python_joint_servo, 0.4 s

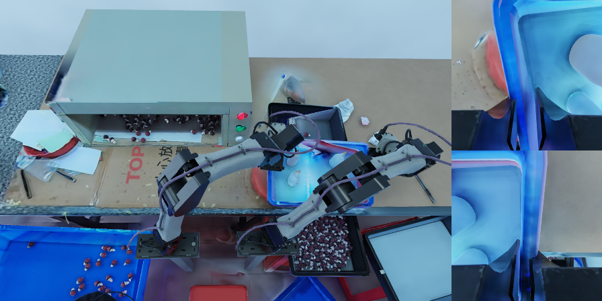R joints -67 114 98 -67 -31 -55, 206 -503 121, 51 11 -86, -12 -97 -19, 9. L joints -59 107 86 -42 -15 -45, 241 -194 121, 45 -25 -86, -22 -96 17, 18. Camera -159 -4 926, 50 -3 -87, -3 -100 2
right.servo_j([-1.173, 1.993, 1.713, -1.178, -0.536, -0.966])
right.gripper.move(0.009)
left.servo_j([-1.033, 1.862, 1.506, -0.737, -0.259, -0.788])
left.gripper.move(0.018)

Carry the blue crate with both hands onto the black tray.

right.servo_j([-1.167, 1.984, 1.670, -1.140, -0.521, -0.968])
right.gripper.move(0.000)
left.servo_j([-1.028, 1.871, 1.482, -0.719, -0.252, -0.788])
left.gripper.move(0.000)
